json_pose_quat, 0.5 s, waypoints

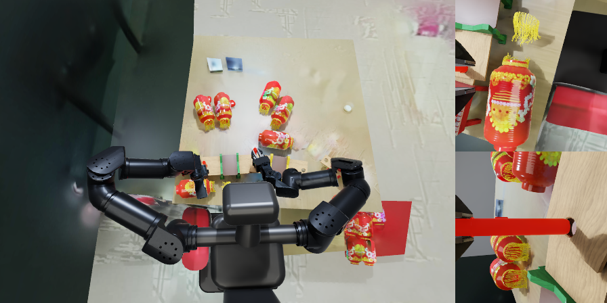R 406 -104 204, 84 23 -49, -26 97 0, 19. L 270 186 240, 0 0 -100, -18 98 0, 25. Camera 32 51 1326, 32 0 -95, -3 -100 -1
{"right": {"position": [0.406, -0.104, 0.204], "rotation": [0.500, -0.114, 0.856, 0.066], "gripper": 0.019}, "left": {"position": [0.270, 0.186, 0.240], "rotation": [0.001, -0.092, 0.996, -0.001], "gripper": 0.025}}

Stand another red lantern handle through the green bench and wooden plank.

{"right": {"position": [0.397, -0.103, 0.198], "rotation": [0.509, -0.112, 0.851, 0.066], "gripper": 0.000}, "left": {"position": [0.271, 0.186, 0.240], "rotation": [0.001, -0.092, 0.996, 0.000]}}
